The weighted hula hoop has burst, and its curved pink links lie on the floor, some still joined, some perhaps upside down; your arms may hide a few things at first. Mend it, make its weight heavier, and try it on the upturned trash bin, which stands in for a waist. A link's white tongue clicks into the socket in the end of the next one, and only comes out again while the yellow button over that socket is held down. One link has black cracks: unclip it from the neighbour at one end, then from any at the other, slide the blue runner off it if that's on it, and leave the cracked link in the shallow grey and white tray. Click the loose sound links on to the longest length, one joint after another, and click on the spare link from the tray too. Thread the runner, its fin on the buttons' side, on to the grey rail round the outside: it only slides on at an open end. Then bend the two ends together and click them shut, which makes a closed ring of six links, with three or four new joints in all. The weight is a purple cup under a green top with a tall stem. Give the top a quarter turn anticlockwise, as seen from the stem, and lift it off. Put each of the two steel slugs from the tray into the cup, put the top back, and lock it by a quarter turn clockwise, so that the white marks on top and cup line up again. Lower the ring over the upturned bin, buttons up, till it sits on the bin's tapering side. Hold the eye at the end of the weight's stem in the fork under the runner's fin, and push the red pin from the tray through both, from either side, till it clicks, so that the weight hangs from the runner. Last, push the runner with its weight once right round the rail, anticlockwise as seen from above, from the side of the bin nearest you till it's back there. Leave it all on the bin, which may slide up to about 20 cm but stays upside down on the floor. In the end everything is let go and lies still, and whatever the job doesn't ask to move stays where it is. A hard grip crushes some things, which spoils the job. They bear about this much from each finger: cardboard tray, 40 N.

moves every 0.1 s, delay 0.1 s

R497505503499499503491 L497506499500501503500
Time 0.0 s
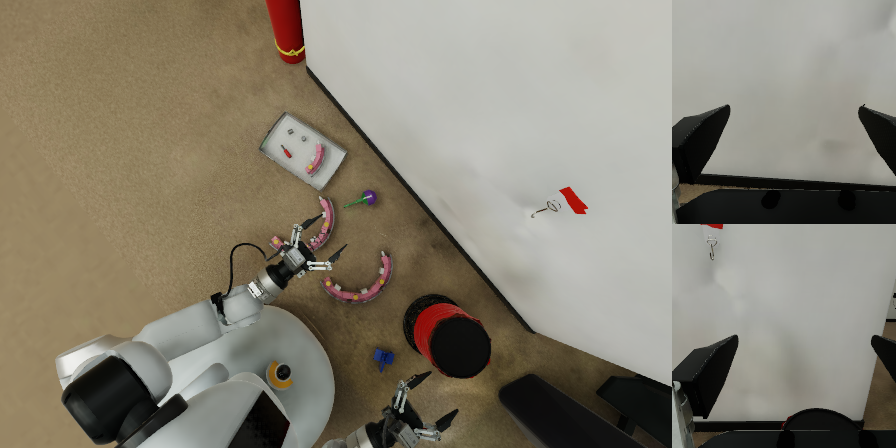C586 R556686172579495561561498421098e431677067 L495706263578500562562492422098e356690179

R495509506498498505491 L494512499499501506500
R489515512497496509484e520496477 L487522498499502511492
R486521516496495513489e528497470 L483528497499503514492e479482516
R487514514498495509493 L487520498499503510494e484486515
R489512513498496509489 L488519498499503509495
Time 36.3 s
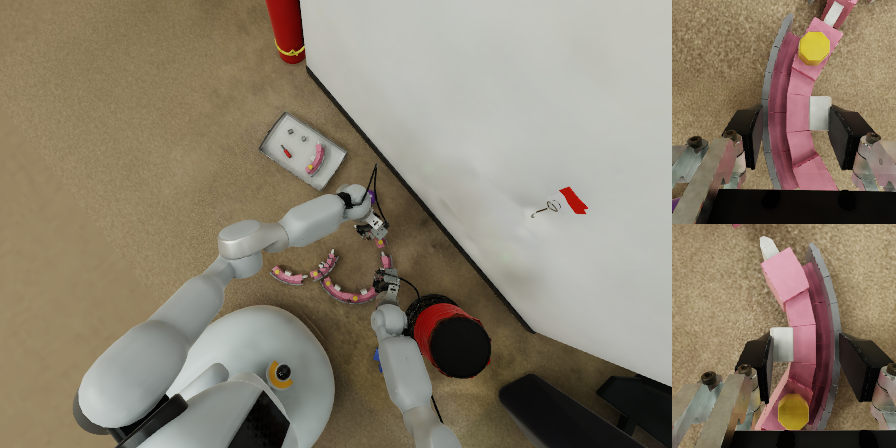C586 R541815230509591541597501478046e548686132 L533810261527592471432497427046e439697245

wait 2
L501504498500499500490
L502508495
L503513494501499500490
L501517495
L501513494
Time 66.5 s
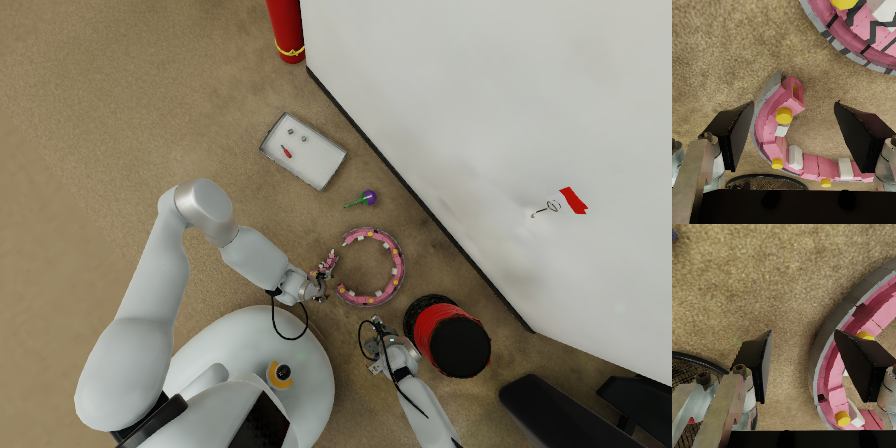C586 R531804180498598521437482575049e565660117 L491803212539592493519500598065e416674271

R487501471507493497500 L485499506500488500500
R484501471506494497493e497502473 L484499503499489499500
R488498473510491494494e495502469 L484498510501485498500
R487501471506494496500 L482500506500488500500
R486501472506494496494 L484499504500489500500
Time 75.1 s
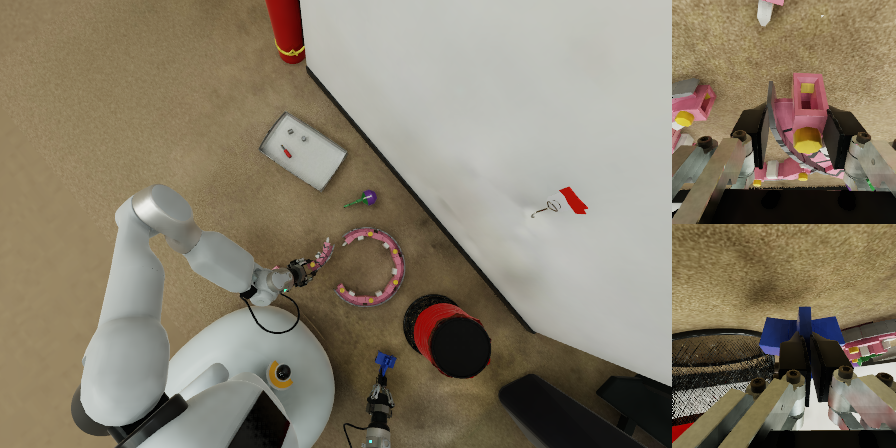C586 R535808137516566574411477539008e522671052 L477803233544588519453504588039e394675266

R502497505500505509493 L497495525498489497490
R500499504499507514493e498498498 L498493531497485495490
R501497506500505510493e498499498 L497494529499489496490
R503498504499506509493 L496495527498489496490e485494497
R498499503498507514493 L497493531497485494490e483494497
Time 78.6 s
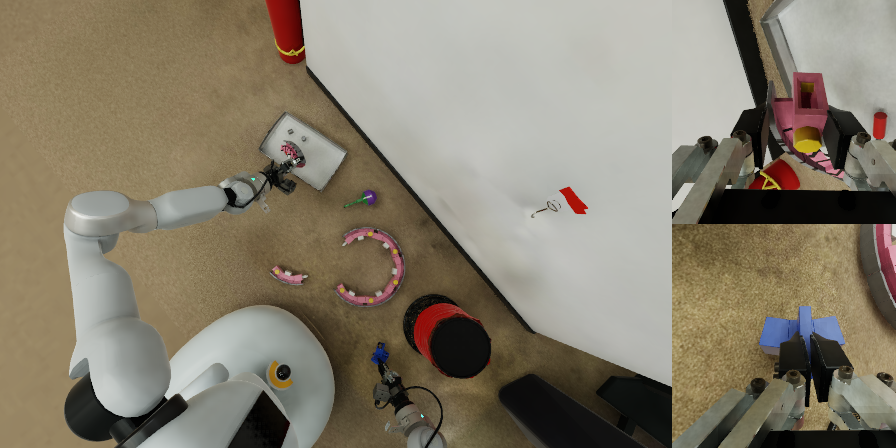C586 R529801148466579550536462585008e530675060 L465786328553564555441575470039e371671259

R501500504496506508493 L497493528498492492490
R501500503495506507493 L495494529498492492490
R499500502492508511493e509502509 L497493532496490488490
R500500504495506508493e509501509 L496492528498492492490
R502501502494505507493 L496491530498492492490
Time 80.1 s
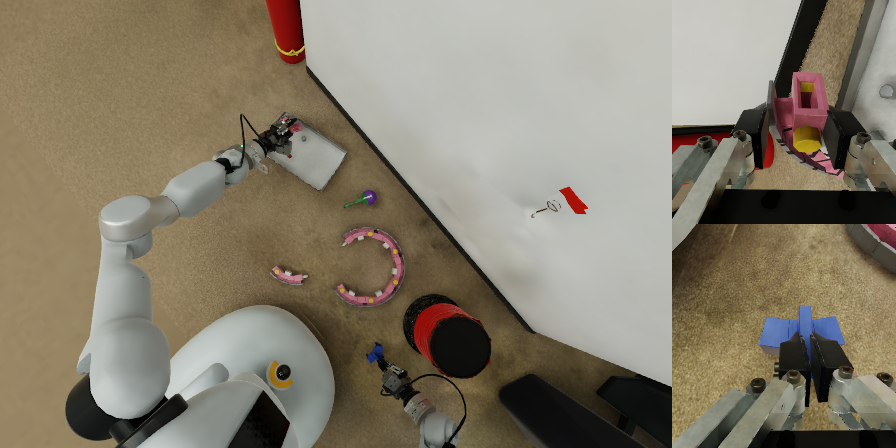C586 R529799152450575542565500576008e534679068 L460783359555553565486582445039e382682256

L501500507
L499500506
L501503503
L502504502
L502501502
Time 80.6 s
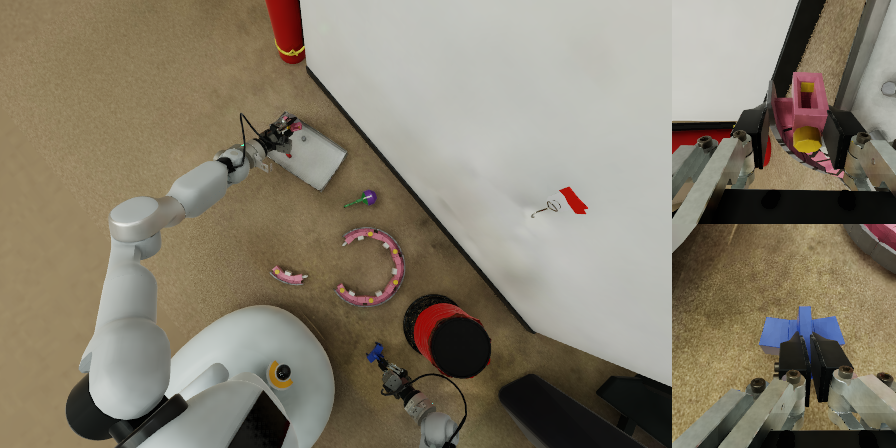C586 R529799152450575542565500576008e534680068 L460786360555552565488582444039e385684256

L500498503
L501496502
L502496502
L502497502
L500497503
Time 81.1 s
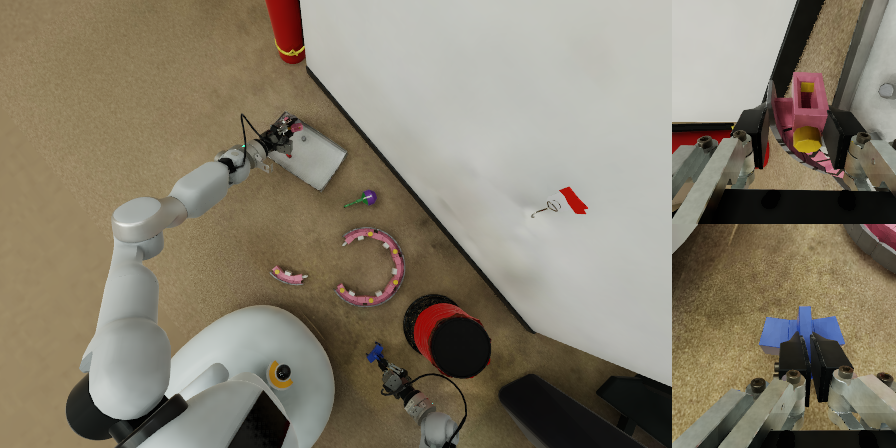C586 R529799152450575542565501576008e534680068 L460786360555552565488582444039e386685256

L500497502
L501498501
hold
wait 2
R500503500 L500503501500499499490
R500505501499501501493 L500507501
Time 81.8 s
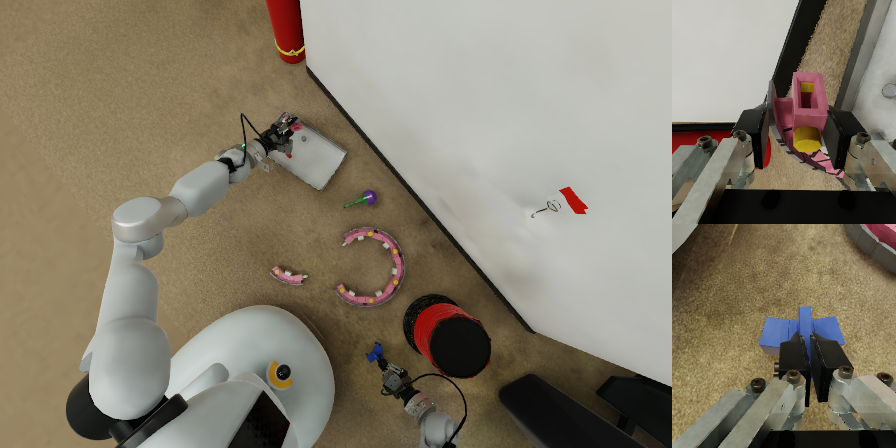C586 R529800152450575542565501576008e534680069 L460785361555551566488583445039e387686256

R500509500 L501513499
R501512500 L501515499
R500511499 L500513499
R501508499 L499510499
R502505500 L500506497
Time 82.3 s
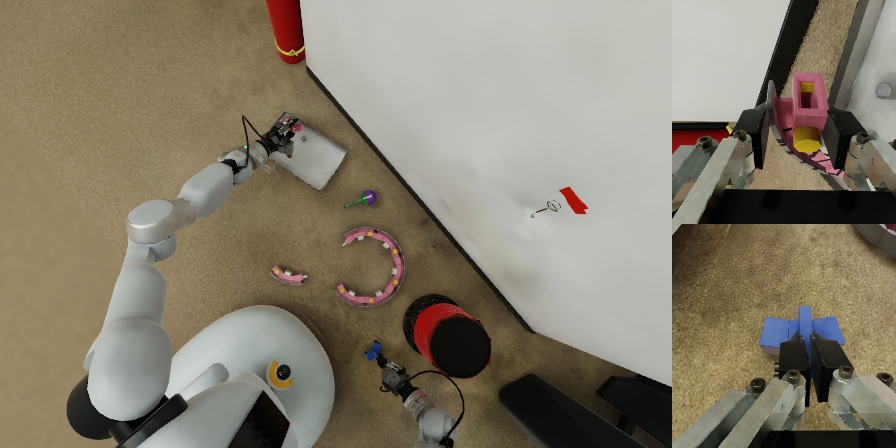C586 R529804152449575542566502575008e533683071 L460791361555551566489583445039e391689255

R501503500 L502504495
L503503492
L503503490
L502502490
L502501491
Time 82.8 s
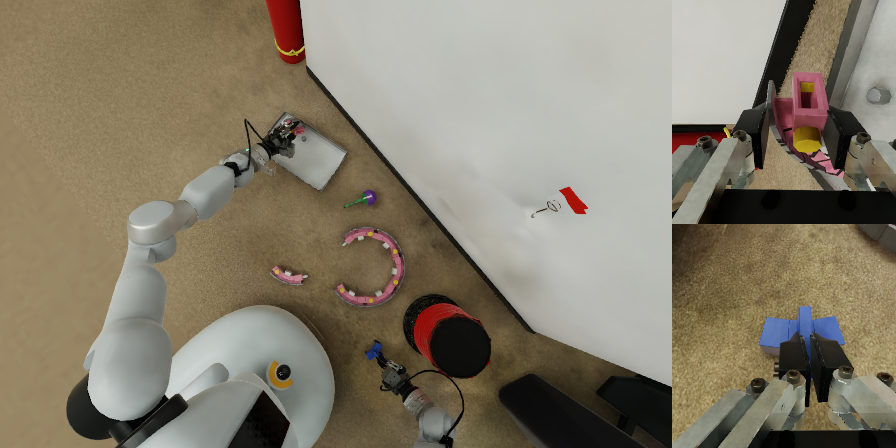C586 R529805152449575542566502575008e533684072 L462791358555551566489583445039e390689254

L504501489
L505501487
L505501487
L504501486
L504501487
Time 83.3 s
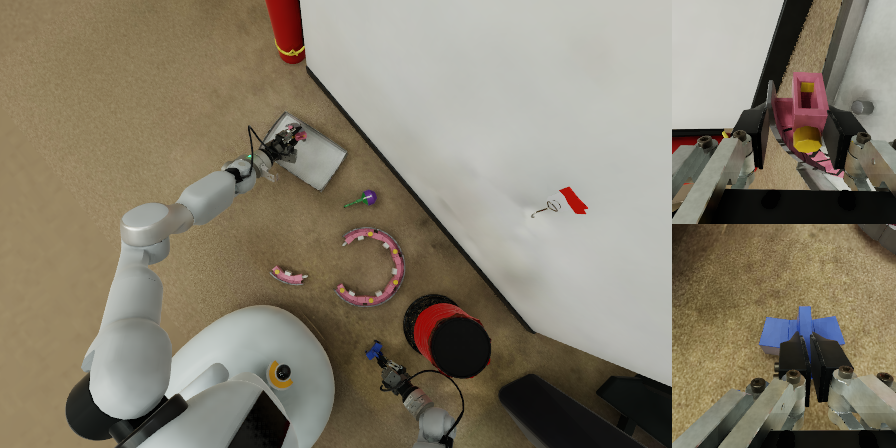C586 R529805153449575542566502575008e533684072 L464791353555551566489583445039e387688253

L505501487
L505501487
L504501487
L503501489
L502501491
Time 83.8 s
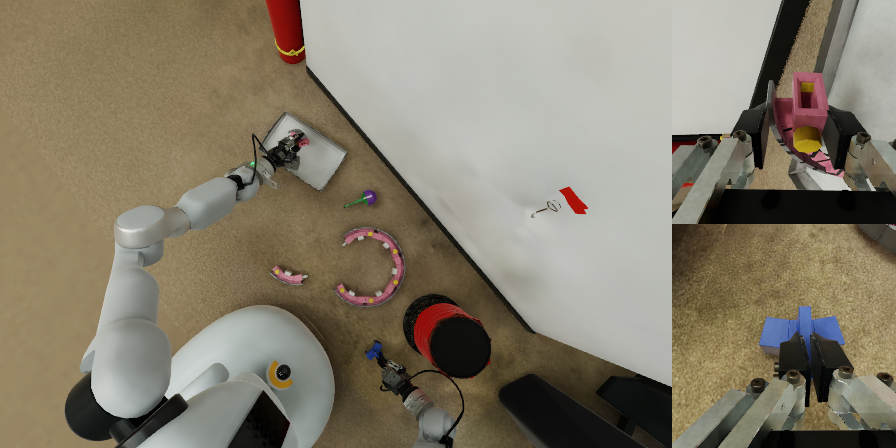C586 R529805153449575542566502576008e533684072 L466791348555551566489583445039e384688252

L502500493
L501501494
L500499498
L498497500
L497493502
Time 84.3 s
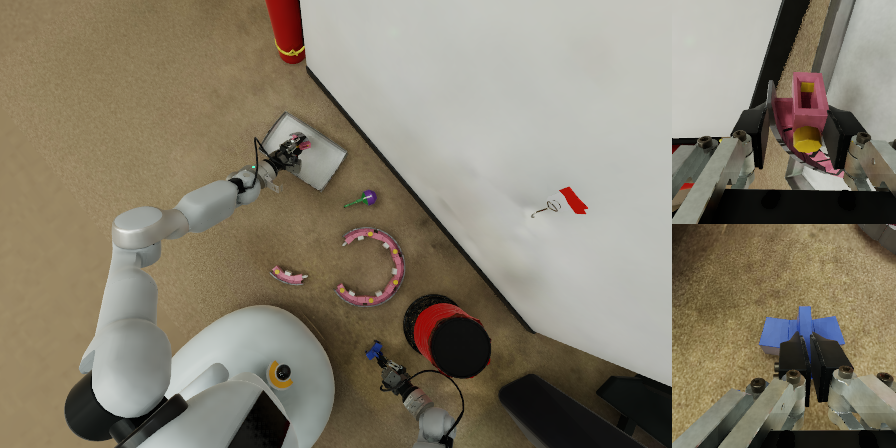C586 R529805153449575542566502576008e533684072 L467790346555551566489583445039e382687252

L497491501
L498491500
L499493500
L499498499
L499498499
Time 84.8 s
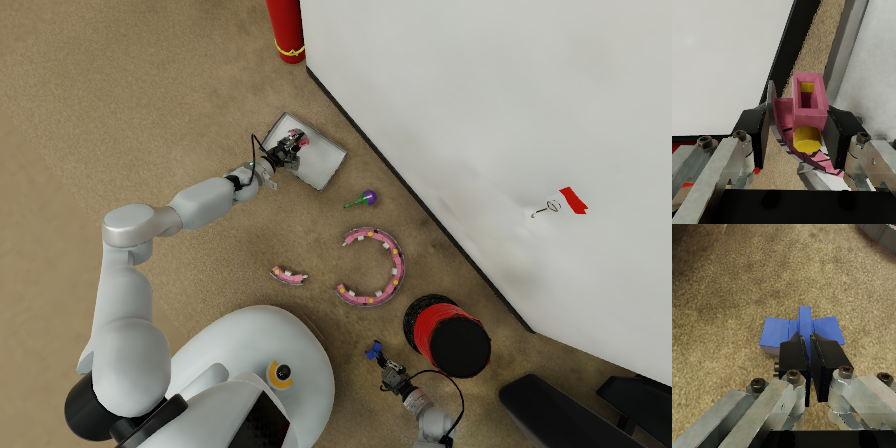C586 R529805152449575542566502576008e533684072 L466786347555551566489583445039e380685253

L498496499
L499494500
L499495499
L499499498
L499502498
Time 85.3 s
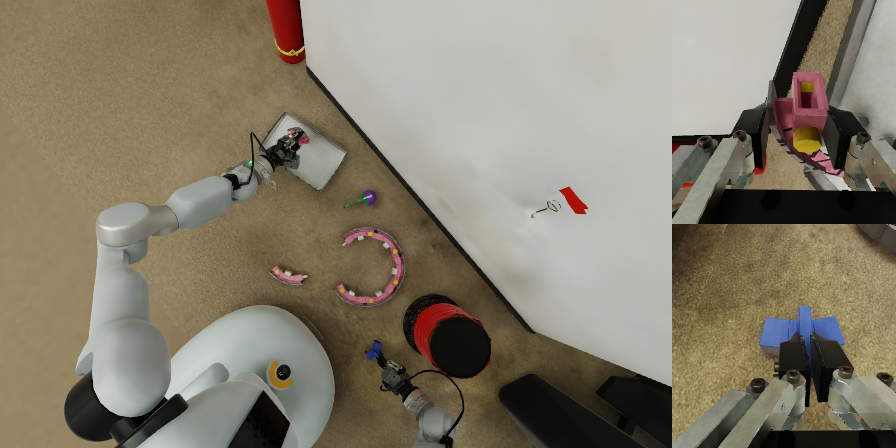C586 R529805152449575542566502576008e533684072 L466783347555551566489583445039e378683253

L499502498
L499502498
L498502499
L498501500
hold
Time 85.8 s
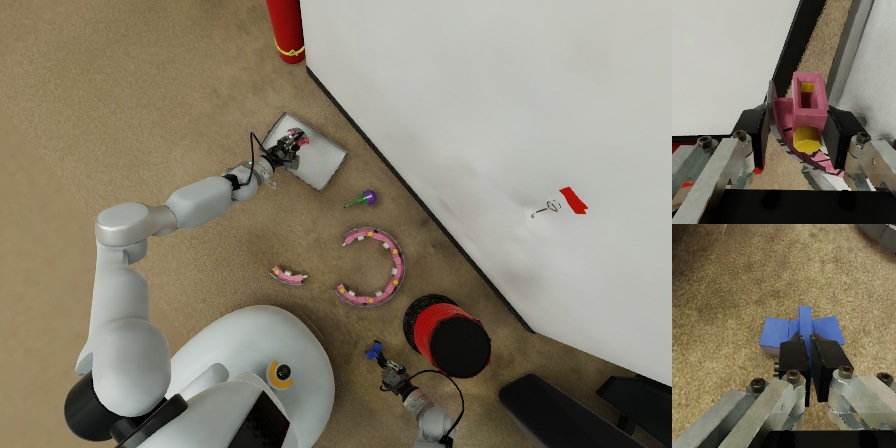C586 R529805152449575542566502576008e533684072 L466783347555551566489583445039e378683253

hold
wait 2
L501501498501502502490
L501502497501503504490
L503504495503506509490
L506504493505509512490
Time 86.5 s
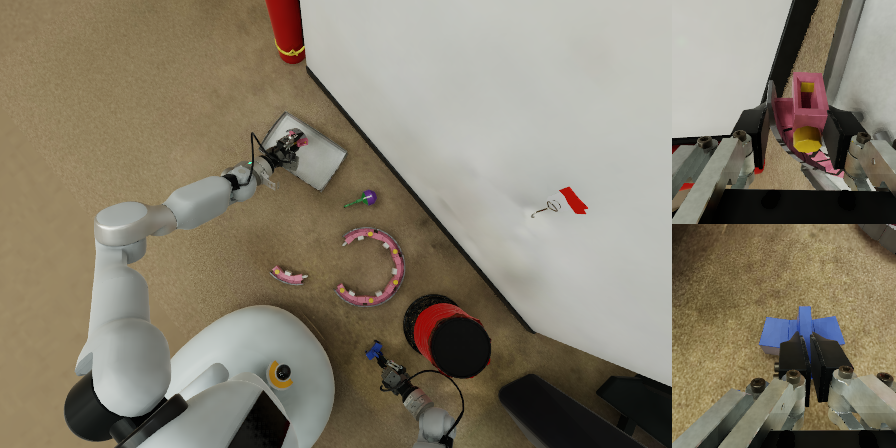C586 R529805152449575542566502576008e533684072 L466785346554554565481583447039e378682254

L507504491506511513490
L506505491506512514490
L506505491506512514490
L506504492506512514490
L506505491505512514490
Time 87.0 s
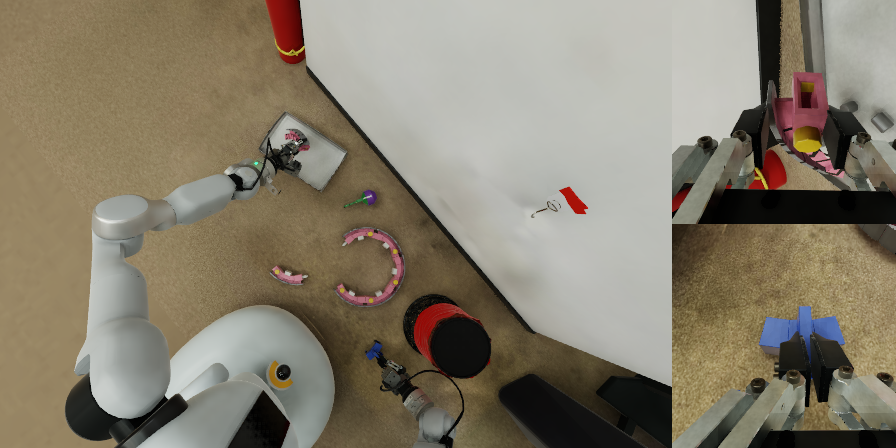C586 R529805152449575542566502576008e533684072 L468788342552560560453579462039e378678258

L506504491505512513490
L506504491505513513490
L506505491505514513490
L506504492506514513490
L506505491506514512490
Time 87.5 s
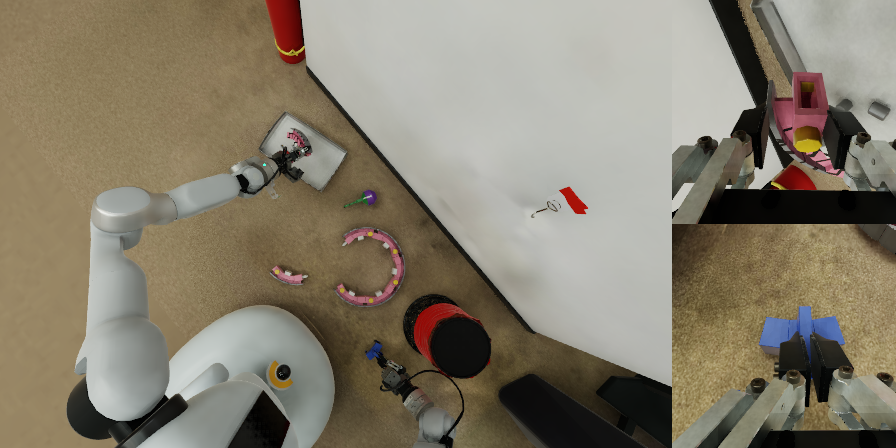C586 R529805152449575542566502576008e533684072 L471791336550568554425565486039e381674262

L506505491505514512490
L505505491504514512490
L505504492505514511490
L505505492505515511490
L505506491504515512490
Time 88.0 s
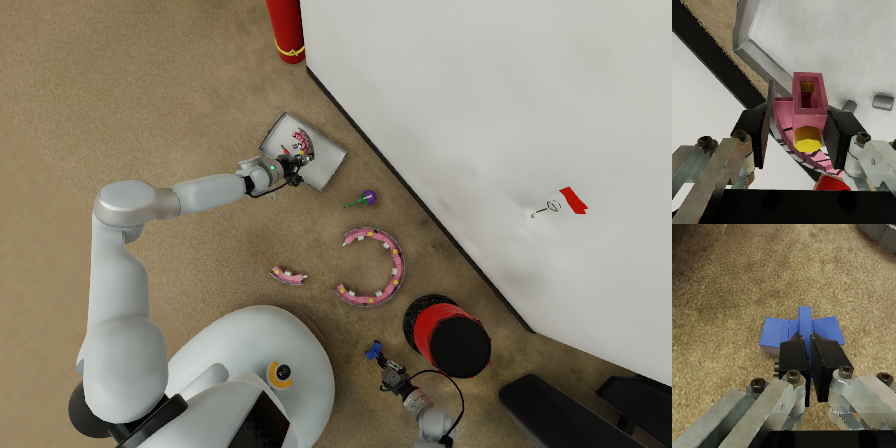C586 R529805152449575542566502576008e533684072 L473794332548574548414550509039e383672265

L505504493504515511490
L506504492504516510490
L505505491504516511490
L504506492504516510490
L507506491504516509490
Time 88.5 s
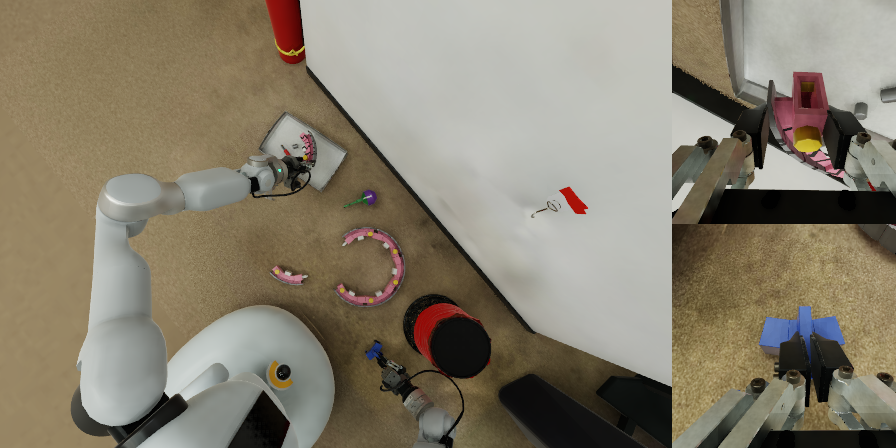C586 R529805152449575542566502576008e533684072 L475797327544580540413528541039e388669268

L506506490504516509490
L507505491504517509490
L507506491503517509490
L507506491503517508490
L507505491503517507490
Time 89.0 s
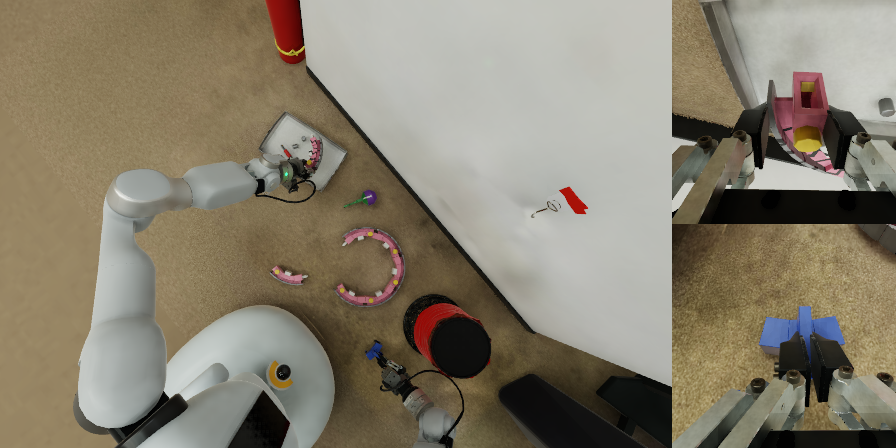C586 R529805152449575542566502576008e533684072 L476801321541585532427511567039e392668271

L505505493502515507490
L505503495502510505490
L505502495502510504490e505502500
L504504493502512505490
L505504494501510503490
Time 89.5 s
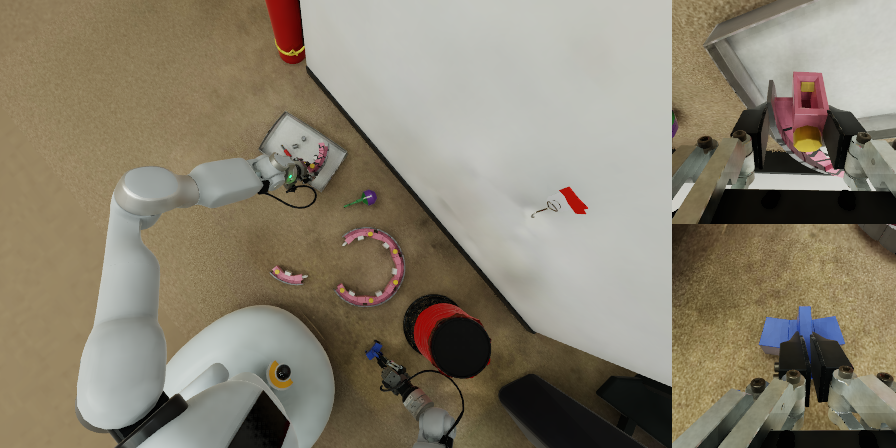C586 R529805152449575542566502576008e533684072 L477803319539588527441501581039e396668272

L505503495501508503490
L503502497501507503490
L504501497500504501490
L503500499
L502501499
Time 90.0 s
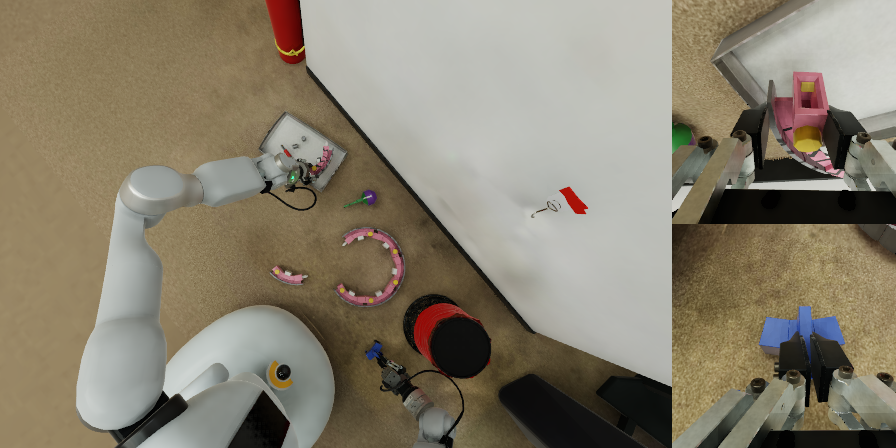C586 R529805152449575542566502576008e533684072 L478804317538589524450498587039e398668272

L502500499
L502500498
L502500499
hold
hold
hold
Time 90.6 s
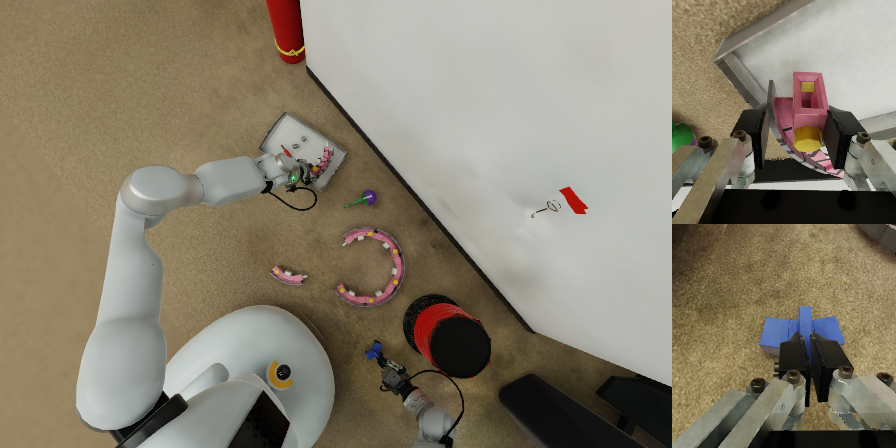C586 R529805152449575542566502576008e533684072 L478804317538589523451498587039e398668272

hold
L499504500
L499507500
L498514499
L497518499
L496515499
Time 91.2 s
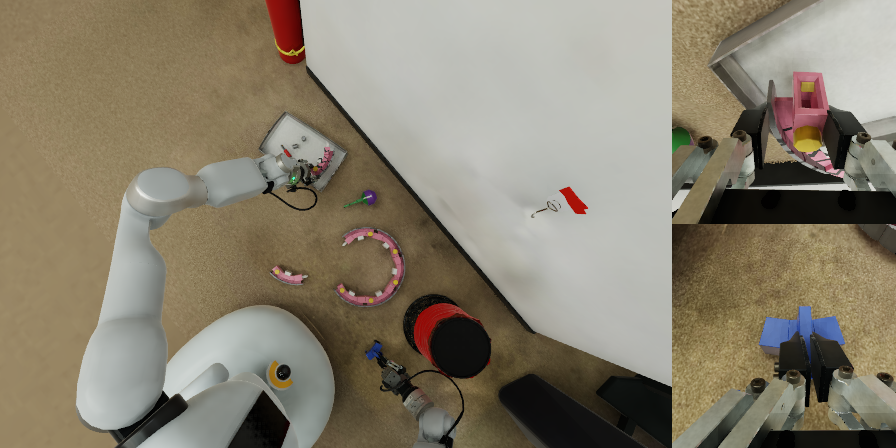C586 R529805152449575542566502576008e533684072 L479808317539589523451499587039e400670271

L496512501
L497511501
L497511499500501500490
L497510499
L497509500
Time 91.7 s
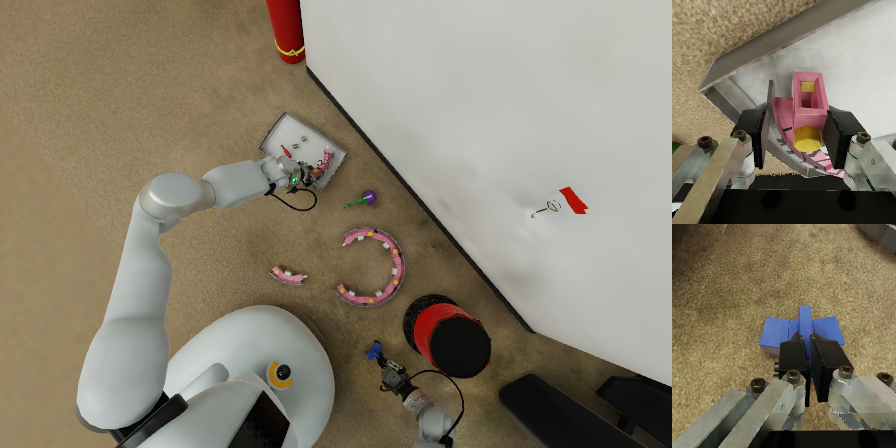C586 R529805152449575542566502576008e533684072 L478813317539589523451499587039e404674270

L498509500
L498507499
L497505499
L498504500
L499503499
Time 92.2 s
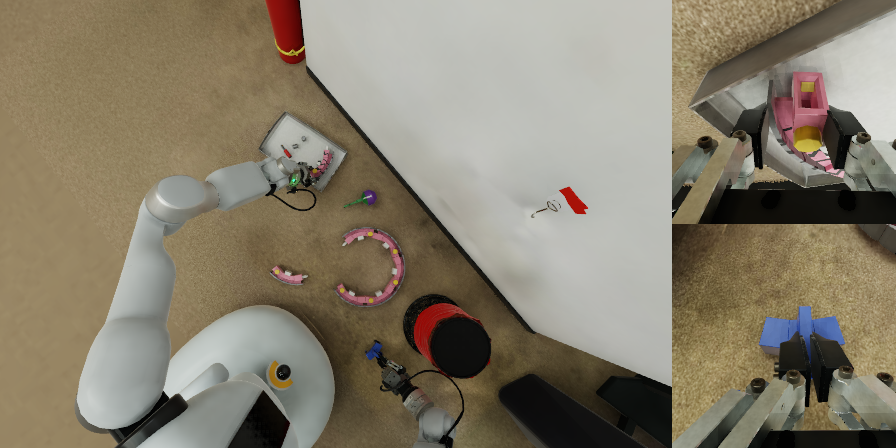C586 R529805152449575542566502576008e533684072 L478815317539589523451499587039e405676269

L499502498
L498502499
L498502499
L499502499
hold
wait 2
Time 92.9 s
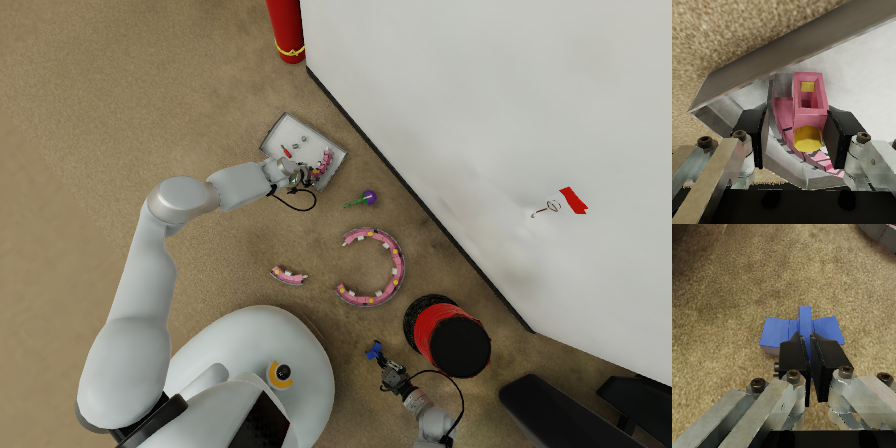C586 R529805152449575542566502576008e533684072 L478816317539589523451499587039e406676269

hold
R500500500500500500517
R500500500500500500517
R500500500500500500513
hold
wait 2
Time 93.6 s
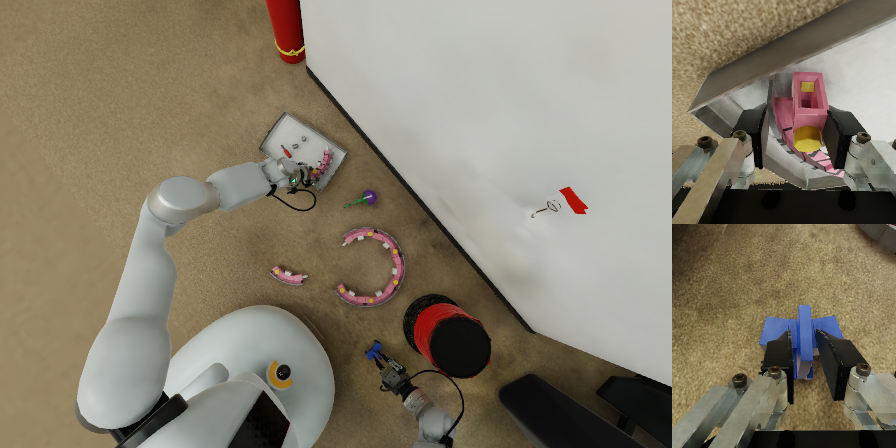C586 R529805152449575542566502576023e533684072 L478816317539589523451499587039e406676269

hold
R500500500500500500508 L499500500499500500514
R500500500500500500508 L499500500499500500509
R500500500500500500506 L500500500500500501506
hold
L502499499
